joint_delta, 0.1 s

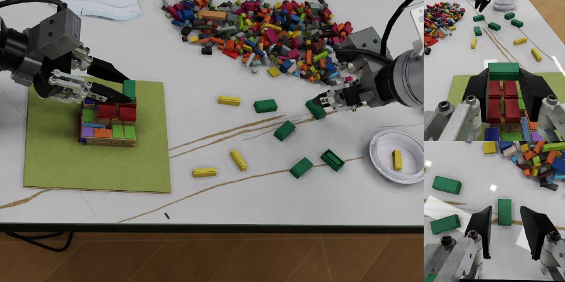R joints 44 23 -86 65 71 -41 -36, 640 -492 38, 50 20 -84, 37 -93 0, 31. L joints -20 -82 64 -40 -70 -3 62, 619 -184 76, -10 -93 -34, -99 11 -1, 31. Camera -15 -13 854, 55 -28 -78, -16 -96 23

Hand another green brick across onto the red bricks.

R501500499499500500499501 L501501501499501501499490
